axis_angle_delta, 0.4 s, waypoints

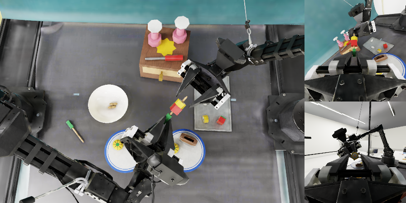R 11 -76 216, -67 66 34, 70 72 -1, 37. L -45 -27 200, 88 -39 -26, -47 -76 -45, 10. Camera -173 1 787, 29 1 -96, 3 -100 -1

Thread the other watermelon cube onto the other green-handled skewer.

right position: -0.6 -3.7 -1.7; rotation: 0.04 -0.84 0.54 12.5; gripper: 4.3
left position: -1.6 -1.3 -1.7; rotation: 0.02 0.70 -0.71 10.8; gripper: 0.0
